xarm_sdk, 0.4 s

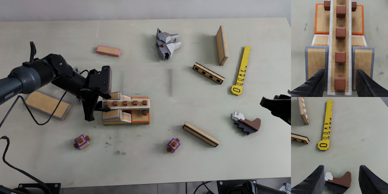R 223 -383 226, 66 -24 -71, -35 -94 -1, 41. L 287 106 96, -1 -49 -87, -100 -2 2, 40. Camera 4 0 717, 44 -3 -90, -2 -100 2
right.set_servo_cartesian([223.2, -383.0, 226.1, -179.3, -44.7, -21.1])
right.set_gripper_position(353)
left.set_servo_cartesian([287.1, 105.8, 95.9, 178.6, -29.0, -88.4])
left.set_gripper_position(341)

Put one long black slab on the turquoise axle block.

right.set_servo_cartesian([223.2, -383.1, 226.1, -179.2, -44.7, -21.1])
right.set_gripper_position(361)
left.set_servo_cartesian([288.6, 120.4, 113.1, 179.2, -28.7, -87.6])
left.set_gripper_position(336)
